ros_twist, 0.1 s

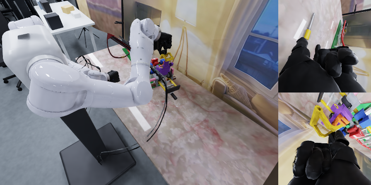R 588 -48 327, 4 11 -99, -97 24 -2, 9, tips -8 -140 175, -8 -163 177, -18 -134 104, -4 -136 98, 14 -135 95. L 327 195 59, 3 45 -89, 100 -1 2, 34, tips 6 131 196, 7 177 185, 1 131 108, 14 131 99, 30 132 94. Camera 39 -550 773, 39 54 -75, 81 -59 0

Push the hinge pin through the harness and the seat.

right_twist: {linear: {x: 0.008, y: 0.013, z: -0.035}, angular: {x: 0.00, y: 0.00, z: 0.00}}
right_gripper: {position: 0.000}
right_thumb: {thumb_x: 0.000, thumb_y: 0.000, thumb_z: 0.000}
right_index: {index_x: 0.000, index_y: 0.000, index_z: 0.000}
right_middle: {middle_x: 0.000, middle_y: 0.000, middle_z: 0.000}
right_ring: {ring_x: 0.000, ring_y: 0.000, ring_z: 0.000}
right_little: {little_x: 0.000, little_y: 0.000, little_z: 0.000}
left_twist: {linear: {x: 0.000, y: 0.000, z: 0.000}, angular: {x: 0.00, y: 0.00, z: 0.00}}
left_gripper: {position: 0.033}
left_thumb: {thumb_x: 0.000, thumb_y: 0.000, thumb_z: 0.000}
left_index: {index_x: 0.000, index_y: 0.000, index_z: 0.000}
left_middle: {middle_x: 0.000, middle_y: 0.000, middle_z: 0.000}
left_ring: {ring_x: 0.000, ring_y: 0.000, ring_z: 0.000}
left_little: {little_x: 0.000, little_y: 0.000, little_z: 0.000}
